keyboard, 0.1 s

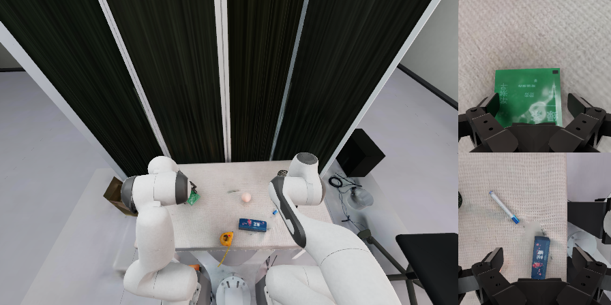R 262 818 379, 1 100 -3, -3 -3 -100, 85. L -282 1106 546, 37 90 -22, -65 9 -75, 85. Camera 1119, -2 76 65, 100 2 0

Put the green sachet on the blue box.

L> d2 f1 w2 j1 x1
